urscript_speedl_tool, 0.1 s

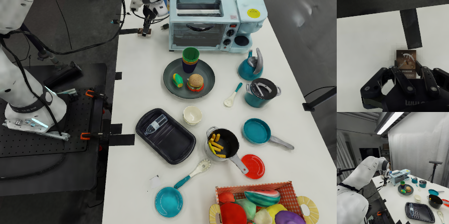R -135 726 886, -34 94 2, 7 1 100, 46. Camera 747, 0 89 45, 100 0 0

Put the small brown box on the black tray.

speedl(in_tool([0.035, 0.001, -0.095, 0.00, 0.00, 0.00]), a=5)
rq_move(122)
